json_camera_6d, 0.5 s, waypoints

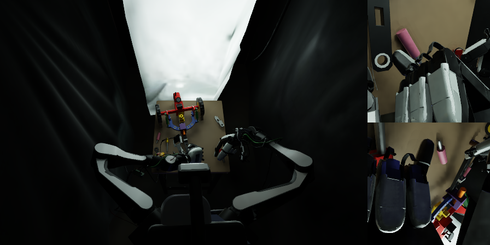R 188 183 1159, -94 34 -3, 5 2 -100, 65, tips 47 118 64, 48 28 72, 27 74 -2, 39 71 -18, 48 69 -36. L 27 168 1193, -11 27 96, 97 -17 16, 20, tips 33 -101 64, 36 -44 71, 25 -74 9, 40 -72 -4, 57 -69 -15. Camera 1163, 1 -49 -87
{"right": {"position": [0.188, 0.183, 1.159], "rotation": [0.338, 0.940, 0.039, 0.045, 0.025, -0.999], "gripper": 0.065, "thumb": [0.047, 0.118, 0.064], "index": [0.048, 0.028, 0.072], "middle": [0.027, 0.074, -0.002], "ring": [0.039, 0.071, -0.018], "little": [0.048, 0.069, -0.036]}, "left": {"position": [0.027, 0.168, 1.193], "rotation": [-0.204, -0.948, 0.242, 0.973, -0.169, 0.158], "gripper": 0.020, "thumb": [0.033, -0.101, 0.064], "index": [0.036, -0.044, 0.071], "middle": [0.025, -0.074, 0.009], "ring": [0.040, -0.072, -0.004], "little": [0.057, -0.069, -0.015]}}

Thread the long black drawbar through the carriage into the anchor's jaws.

{"right": {"position": [0.188, 0.182, 1.159], "rotation": [0.340, 0.940, 0.038, 0.044, 0.025, -0.999], "gripper": 0.071, "thumb": [0.047, 0.117, 0.064], "index": [0.048, 0.029, 0.072], "middle": [0.027, 0.074, -0.002], "ring": [0.039, 0.071, -0.018], "little": [0.048, 0.069, -0.036]}, "left": {"position": [0.034, 0.198, 1.177], "rotation": [-0.195, -0.947, 0.255, 0.976, -0.160, 0.151], "gripper": 0.000, "thumb": [0.033, -0.101, 0.064], "index": [0.036, -0.044, 0.071], "middle": [0.025, -0.074, 0.009], "ring": [0.040, -0.072, -0.004], "little": [0.057, -0.069, -0.015]}}
